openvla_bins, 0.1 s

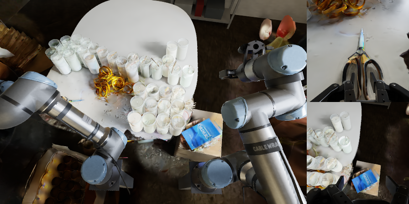R 346 -110 722, 2 -1 100, 100 3 -2, 88. L -673 -4 1143, 65 28 71, 17 86 -49, 37. Camera 1011, -2 -49 -87

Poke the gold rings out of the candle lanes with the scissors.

128 128 128 128 128 128 255 128 128 129 128 128 128 109
